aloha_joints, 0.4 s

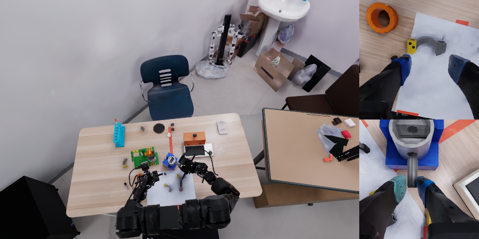R joints 21 30 -52 70 25 22 -19, 308 -49 59, 40 57 -72, 83 -56 0, 12. L joints -3 -21 27 93 -22 41 69, 248 142 56, 25 6 -97, 23 -97 0, 43. Camera -42 -37 1251, 50 -3 -87, -11 -99 -2
[-0.050, -0.359, 0.478, 1.622, -0.387, 0.712, 1.212, 0.46, 0.368, 0.525, -0.904, 1.227, 0.442, 0.383, -0.323, 0.13]

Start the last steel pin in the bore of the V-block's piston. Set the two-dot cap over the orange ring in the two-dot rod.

[-0.029, -0.281, 0.381, 1.514, -0.343, 0.537, 1.137, 0.81, 0.407, 0.477, -0.907, 1.197, 0.460, 0.389, -0.373, 0.00]
